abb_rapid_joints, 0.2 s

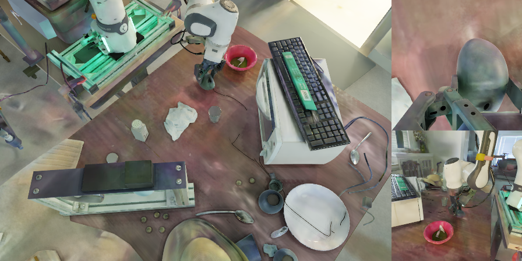R joints 40 28 -16 -145 -9 163 53, 370 128 39, -8 -22 -97, 32 92 -23, 61. Camera 812 -442 965, -30 34 -89, 76 65 -1
MoveAbsJ [40.0,28.1,-15.8,-145.2,-8.9,163.5,52.9], vmax, fine, tool0;
g_MoveTo 61.2;

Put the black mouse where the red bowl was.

MoveAbsJ [37.7,32.4,-13.5,-142.1,-6.8,166.0,52.2], vmax, fine, tool0;
g_MoveTo 21.7;
